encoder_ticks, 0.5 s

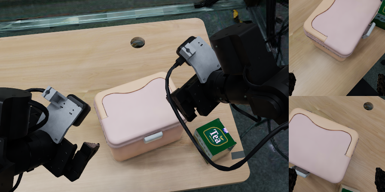R joints 30 92 95 -52 -5 -6, 365 -82 272, 53 40 -75, 61 -79 1, 93. L joints -21 73 79 -57 17 18, 289 150 265, 46 -47 -75, -71 -70 1, 93. Camera 56 51 802, 49 -7 -87, -14 -99 0
2388,3093,3134,1457,1995,1978,93,1814,2874,2941,1398,2236,2255,93

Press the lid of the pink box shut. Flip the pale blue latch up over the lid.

2522,2896,2775,1732,2111,2098,78,1747,3096,3072,1455,2232,2285,28
